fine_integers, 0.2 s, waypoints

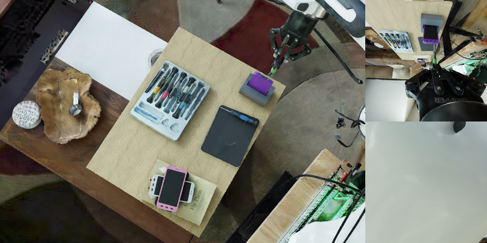R 435 -331 488, -14 70 -70, -98 -21 -1, 11. Camera 331 192 1643, 16 -17 -97, -74 -68 0
43478,-33050,48791,-19598,15697,8161,1060

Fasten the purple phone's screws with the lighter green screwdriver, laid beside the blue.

43120,-32781,48290,-18322,16795,7536,28
